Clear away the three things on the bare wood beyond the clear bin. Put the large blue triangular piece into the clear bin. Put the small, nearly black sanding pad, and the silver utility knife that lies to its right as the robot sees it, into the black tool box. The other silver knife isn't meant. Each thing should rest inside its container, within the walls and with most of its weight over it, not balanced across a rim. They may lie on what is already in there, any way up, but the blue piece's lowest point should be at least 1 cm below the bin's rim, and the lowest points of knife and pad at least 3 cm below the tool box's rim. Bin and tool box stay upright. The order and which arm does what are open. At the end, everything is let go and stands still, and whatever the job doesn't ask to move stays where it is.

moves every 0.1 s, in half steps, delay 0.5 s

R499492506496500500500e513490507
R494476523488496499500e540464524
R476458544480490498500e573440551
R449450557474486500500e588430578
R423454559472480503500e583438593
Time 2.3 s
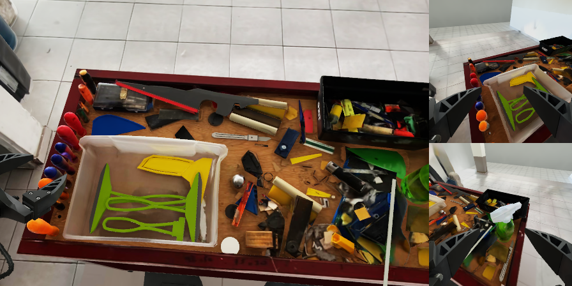C566 R628635283475560576595499531089e614600164 L428635300540560569587497451090e429635193

R416468548476480504500e569456590
R439480530486486503500e540476563
R475492512496494500500e515490527
R496498504
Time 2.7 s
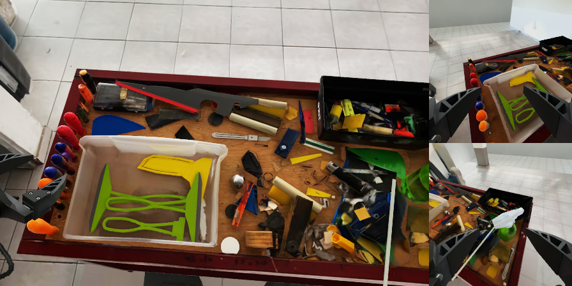C566 R623628290471569566593505535089e623592172 L428635300540560569587497451090e429635193

hold
hold
hold
R498500502e503500506
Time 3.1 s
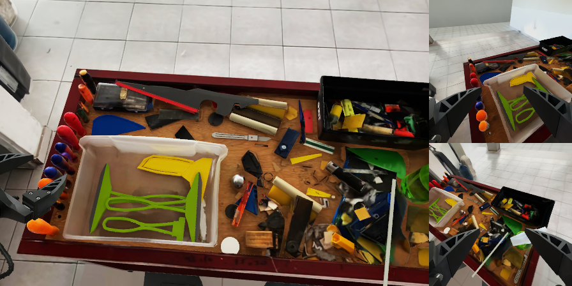C566 R610623297464576554589512543089e633585184 L428635300540560569587497451090e429635193

R493502509498496502500e507502513
R486506517498492504500e515506527
R478512526499490508500e520510536
R469514533499488510500e523512548
R462518540497486510500e526514560
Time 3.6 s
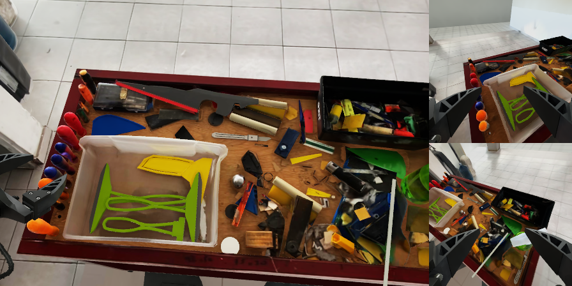C566 R611623297464576555590512543089e634585186 L428635300540560569587497451090e429635193

R452520547495482511500e527514574
R442524550493480511500e526514586
R433528553493478509500e523514594
R425534553493476509500e516512605
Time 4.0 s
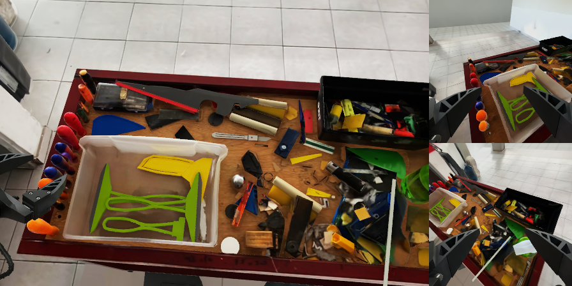C566 R606625302457574551586517549089e637587193 L428635300540560569587497451090e429635193

R417538552491474507500e509508614
R410542549488472503500e499504621
R402542545488470499500e488500626
R399546540490470497500e476496627
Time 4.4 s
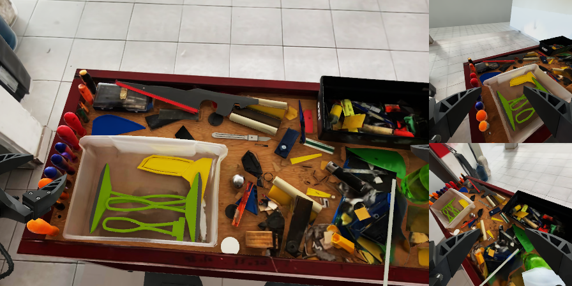C566 R595630312445573541577525559089e642589209 L428635300540560569587497451090e429635193

R397550534489468493500e464490626
R400554528489468487500e452486625
R400552526491470485500e439480620
R406552521492470481500e428476613
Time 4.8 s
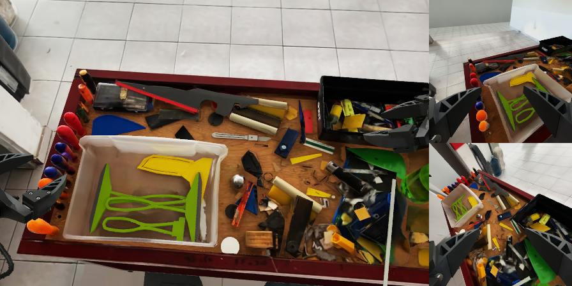C566 R577639322437574524563532570089e642590233 L428635300540560569587497451090e429635193

R413554516494470476500e417474604
R419552514498470474500e410472593
R427548511500472474500e403470581
R435544512503474472500e400468570
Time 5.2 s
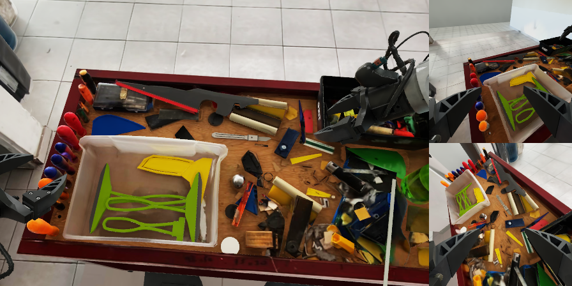C566 R556649328439579504549533581089e633588258 L428635300540560569587497451090e429635193

R445540513505474469500e397468558
R451534517507476471500e396470548
R458526518509478473500e401472535
R464520520511478473500e406476525
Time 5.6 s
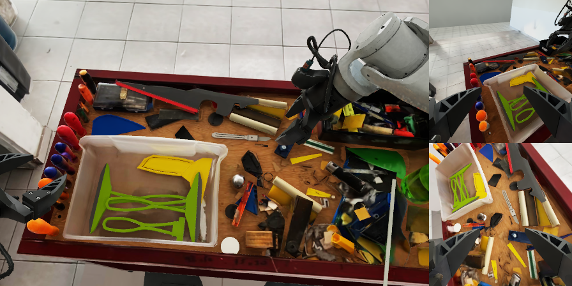C566 R539660331454589491537528589089e615583277 L428635300540560569587497451090e429635193

R468516519512480475500e409478519
R472510519512484477500e419482512
R476506518512486479500e428486505
R480502518510486483500e440488502
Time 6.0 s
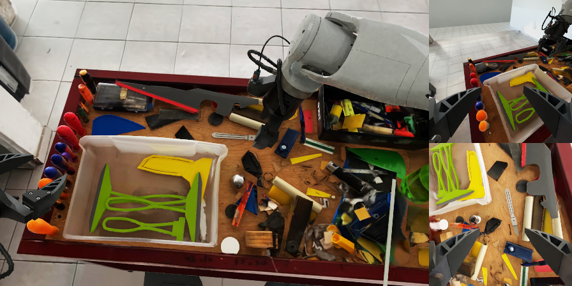C566 R529667334475596489525517595089e595577288 L428635300540560569587497451090e429635193

R485500513507490487500e452490501
R489498511507494491500e466492499
R493498507503496494500e480496498
R498498504e490500499
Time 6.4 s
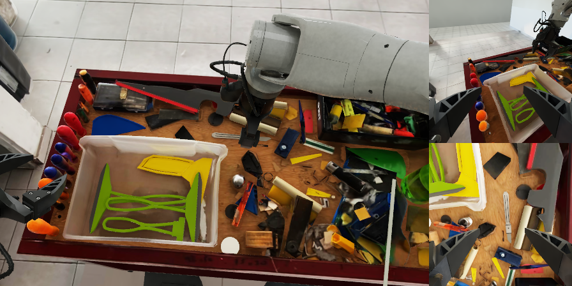C566 R523670337493600496515506599089e579573291 L428635300540560569587497451090e429635193

hold
hold
hold
hold
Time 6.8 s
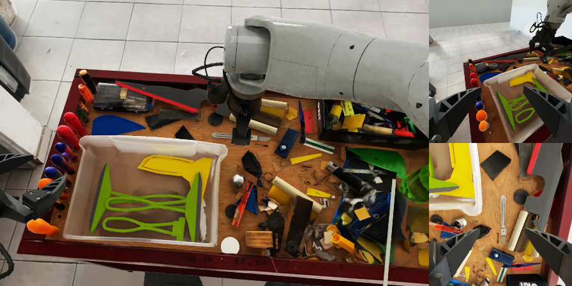C566 R520670339500600499509501600089e571572291 L428635300540560569587497451090e429635193

R498512500500500500460
R498522500500500500460
R498526500500500500460
R498526502502500500472
R498526502502500500485e486504501
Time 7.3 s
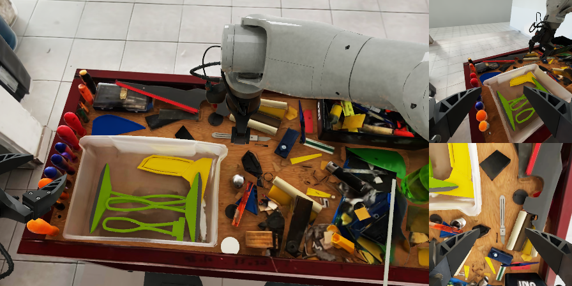C566 R520670340500600499509501600089e570572291 L428635300540560569587497451090e429635193

R498526500500500500495e482504500
R502524504
R500526504
R498526502
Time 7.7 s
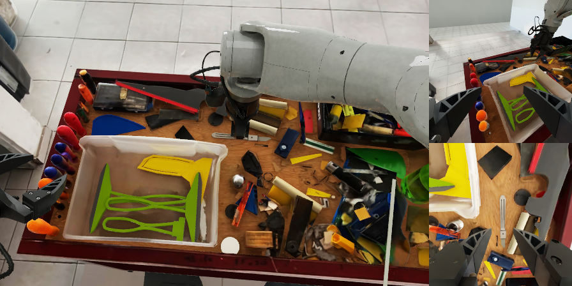C566 R520675340500600500510500600033e569574291 L428635300540560569587497451090e429635193

R500526502
R500526500
R500524500e486508499
R500522500e486504499
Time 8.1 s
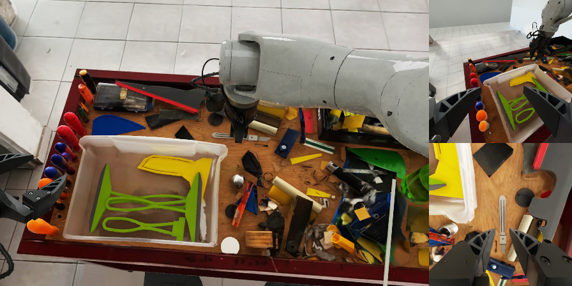C566 R520680340500600500510500600028e567577292 L428635300540560569587497451090e429635193

R502518504
R500514502
R500510500
R500506500
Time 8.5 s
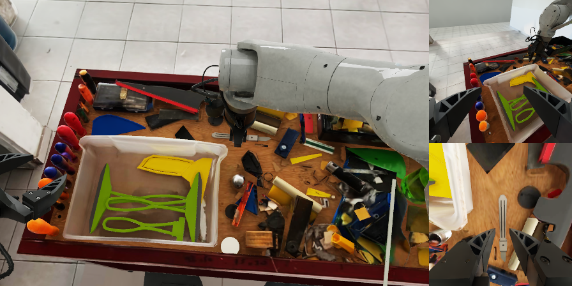C566 R519686340499600499510501600028e566580292 L428635300540560569587497451090e429635193

hold
R500502502500502500472
R500500502500502500472
R500500500500500500486
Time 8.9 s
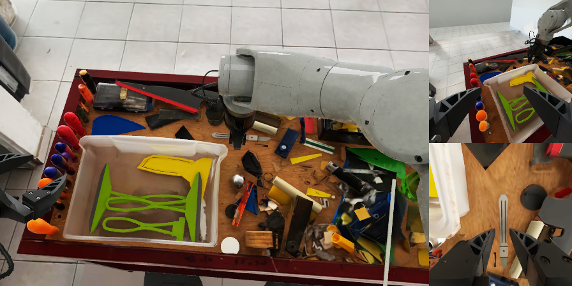C566 R520688340500600500509500600028e564581292 L428635300540560569587497451090e429635193

R500500500500500500486
R500500500500500500486
R500488500
R500476500
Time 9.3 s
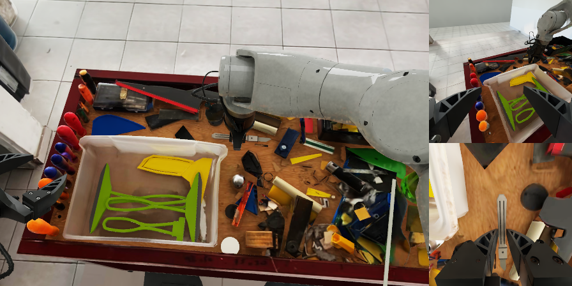C566 R520689340500600500510500599015e564581292 L428635300540560569587497451090e429635193

R500470502
R500470502
R502472502
R502470502
R502470500e495470492
R500470502e495470492
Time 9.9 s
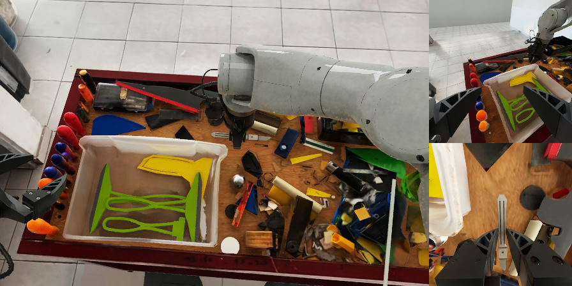C566 R519685340500600500509500600015e564579292 L428635300540560569587497451090e429635193

R506472503
R506474501
R510474501
R512472503
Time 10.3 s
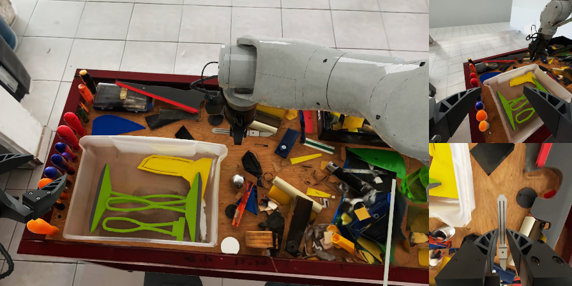C566 R519680340499600499510501599015e565575291 L428635300540560569587497451090e429635193

R512472503
R511472505
R510472503
R510472503e501472490
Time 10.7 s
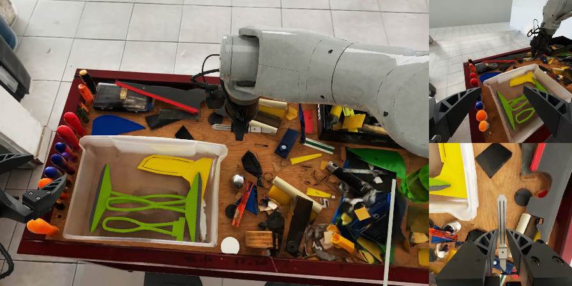C566 R520675340500600500510500600015e565571290 L428635300540560569587497451090e429635193

R510472503e499472490
R513474505
R506486499
R504494500
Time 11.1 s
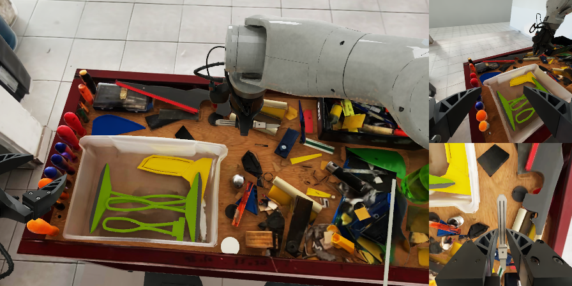C566 R523669340500600499510500600015e566567289 L428635300540560569587497451090e429635193

R502498500
hold
hold
hold
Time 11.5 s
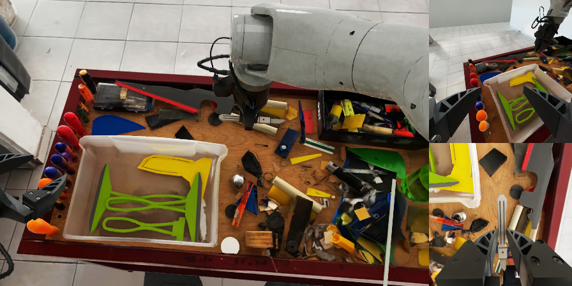C566 R524665341500600500510500600015e567563288 L428635300540560569587497451090e429635193

R519496514502502502490e512498501
R568488544504502504490e540498500
R637480571506506503490e574496497
R700476579506510503490e600496493
R743480561504508502490e615500483
R762488529500508498490e616504473
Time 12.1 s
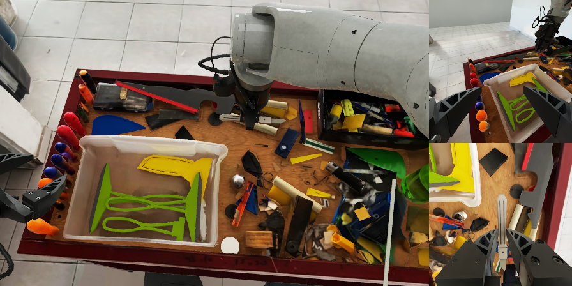C566 R525665341499600500510500600015e570562287 L428635300540560569587497451090e429635193

R747496495496510496490e605508468
R700502473493508495490e584510470
R624502474496504496490e552506479
R547500488e519502490
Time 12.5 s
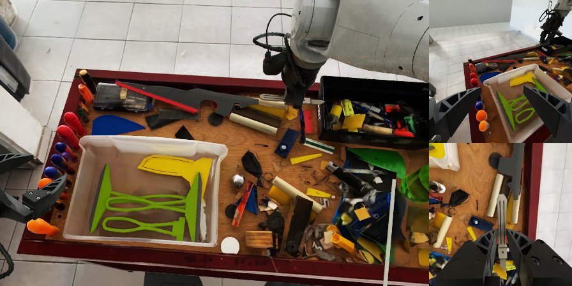C566 R562661355497600503511497599015e585562286 L428635300540560569587497451090e429635193

R508498497
hold
hold
hold
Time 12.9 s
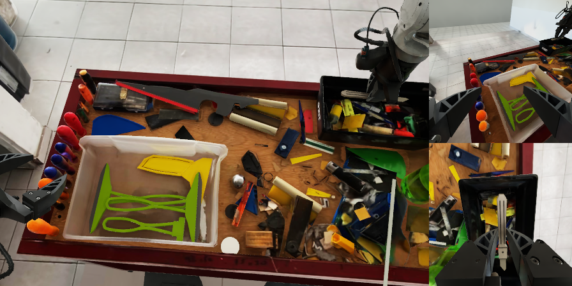C566 R603661352500600500515500599015e602563281 L428635300540560569587497451090e429635193

R506510497
R512518497
R517524492
R519524492
R517524492
R517524492
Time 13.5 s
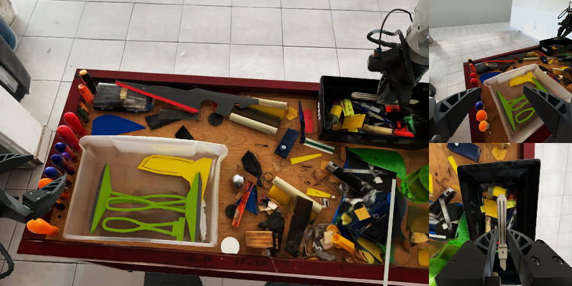C566 R604661352500600500515499599015e604564280 L428635300540560569587497451090e429635193

R517524492
R518524494
R514524495
R514524497
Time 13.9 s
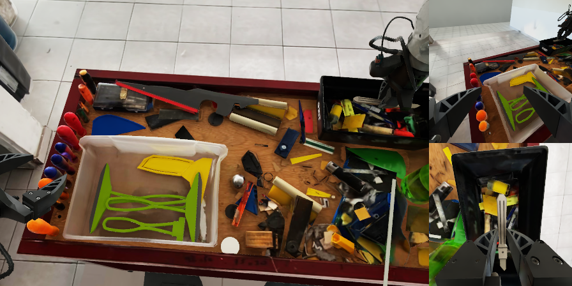C566 R607665351500600500515500599015e605566280 L428635300540560569587497451090e429635193

R510526497
R508526499
R504526500
R502524500
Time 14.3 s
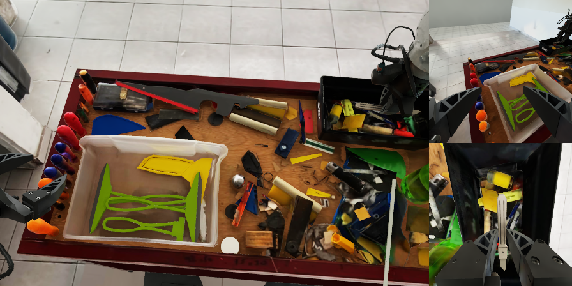C566 R609670350500600500515500599015e607568280 L428635300540560569587497451090e429635193

R500514500500500500515
R500504502500500500515
R500500502500500500512
hold
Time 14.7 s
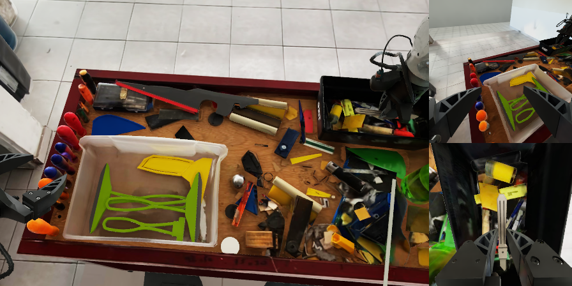C566 R611675349500600500515500599015e607571281 L428635300540560569587497451090e429635193

hold
hold
hold
R498488500
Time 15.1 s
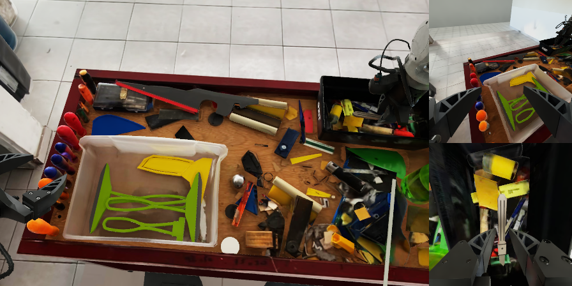C566 R611677349500600500516500599028e607572281 L428635300540560569587497451090e429635193

R498476500
R500470502
R502472500
R500472498500502500522
R498472498500502500522
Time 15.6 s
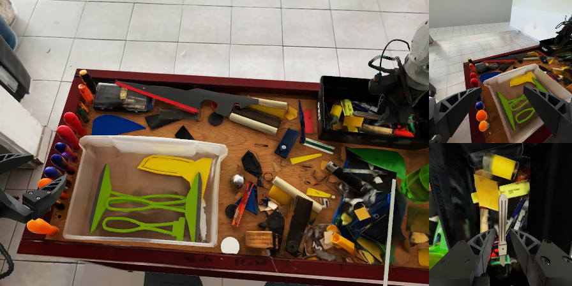C566 R611677349500600500515500599029e607571281 L428635300540560569587497451090e429635193

R494472497500500500511
R492474497
R490476497
R488476497
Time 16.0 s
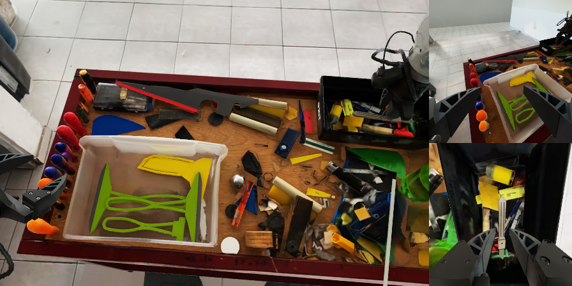C566 R610670349500600500515500599039e607568280 L428635300540560569587497451090e429635193

R486474497
R486474497
R492486499
R498496500
